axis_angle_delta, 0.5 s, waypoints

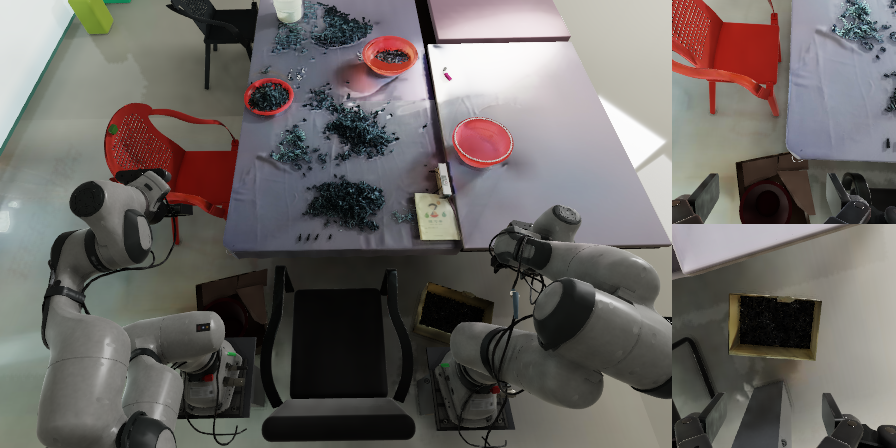R 290 -546 615, -6 3 -100, -22 -97 -1, 80. L 339 472 864, 44 1 -90, 8 -100 3, 89. Camera -169 -19 1756, 48 3 -88, 4 -100 -1

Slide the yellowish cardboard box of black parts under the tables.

right position: -4.5 -4.7 -13.8; rotation: 0.86 0.47 -0.20 11.6; gripper: 7.2
